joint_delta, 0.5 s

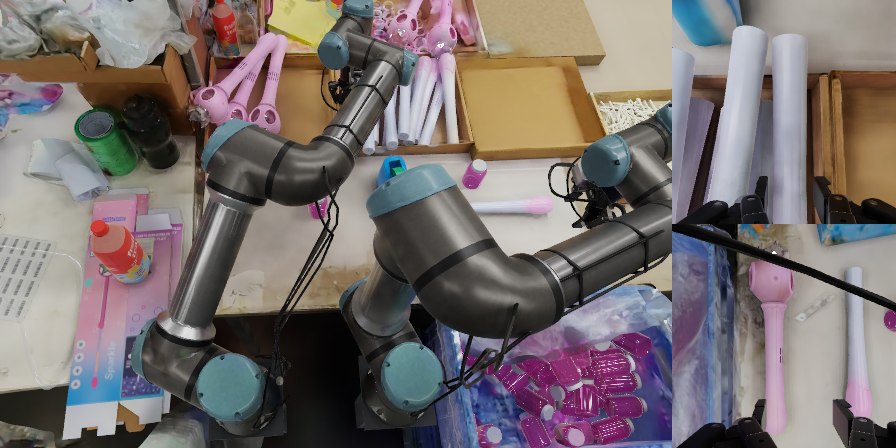R joints 23 -87 99 -98 -88 23, 318 -563 249, -1 8 -100, 100 -1 -1, 59. L joints 61 -33 41 -89 -95 -28, 755 -122 75, -18 0 -98, 0 100 0, 41. Camera -120 12 1146, 43 -5 -90, -6 -100 3

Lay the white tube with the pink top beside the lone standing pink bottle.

R500500500500500500499 L498499537462499497495
